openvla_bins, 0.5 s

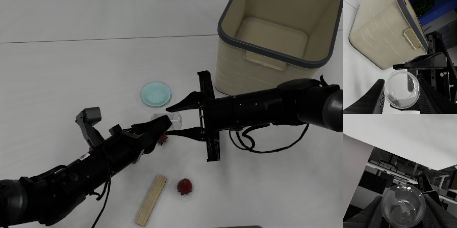R 4 14 580, -91 15 40, 9 98 -18, 38. L -24 20 568, 73 -49 48, 45 -19 -88, 35. Camera 689, 0 -52 -86

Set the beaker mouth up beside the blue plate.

128 128 128 128 128 128 85 128 127 128 128 128 127 143
